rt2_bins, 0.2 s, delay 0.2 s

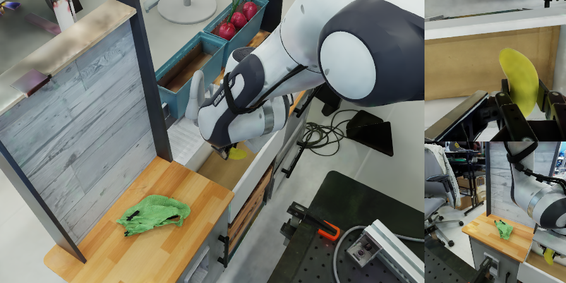R 602 -246 156, 10 0 -99, 4 100 1, 30. Camera 272 285 976, 37 -51 -78, -81 -59 0

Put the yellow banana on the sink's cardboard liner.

0 128 128 115 128 128 128 255
